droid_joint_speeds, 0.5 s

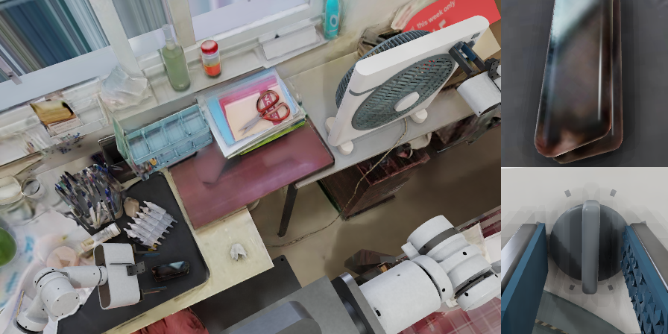R joints 76 -35 -41 -69 124 47 -69, 431 -817 388, 100 0 1, 0 -100 -6, 28. L joints -113 -66 145 -111 -58 73 41, 333 153 69, -11 -61 -79, -98 18 0, 93. Camera 62 -8 1217, 35 -18 -92, -45 -89 0

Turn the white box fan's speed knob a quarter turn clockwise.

[0.03, 0.00, -0.02, 0.02, 0.00, -0.01, 0.00, 0.85, 0.00, 0.00, 0.00, 0.00, 0.00, 0.00, 0.00, 0.01]
